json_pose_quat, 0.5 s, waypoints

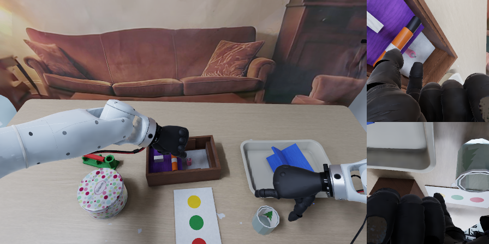R 345 -284 85, -31 27 -91, -64 -77 -1, 78, tips -23 -102 197, -16 -199 203, -6 -136 119, 4 -134 105, 26 -135 103. L 502 16 107, 12 10 -99, 10 -99 -9, 26, tips 15 134 192, 19 172 188, -1 143 106, 14 142 90, 39 133 86. Camera 89 -14 686, 69 0 -73, -1 -100 -1
{"right": {"position": [0.345, -0.284, 0.085], "rotation": [0.074, -0.919, 0.333, 0.195], "gripper": 0.078, "thumb": [-0.023, -0.102, 0.197], "index": [-0.016, -0.199, 0.203], "middle": [-0.006, -0.136, 0.119], "ring": [0.004, -0.134, 0.105], "little": [0.026, -0.135, 0.103]}, "left": {"position": [0.502, 0.016, 0.107], "rotation": [0.046, -0.996, -0.045, -0.061], "gripper": 0.026, "thumb": [0.015, 0.134, 0.192], "index": [0.019, 0.172, 0.188], "middle": [-0.001, 0.143, 0.106], "ring": [0.014, 0.142, 0.090], "little": [0.039, 0.133, 0.086]}}

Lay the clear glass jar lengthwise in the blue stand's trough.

{"right": {"position": [0.335, -0.277, 0.040], "rotation": [0.071, -0.919, 0.335, 0.195], "gripper": 0.071, "thumb": [-0.021, -0.104, 0.197], "index": [-0.015, -0.198, 0.203]}, "left": {"gripper": 0.028, "thumb": [0.016, 0.134, 0.192]}}
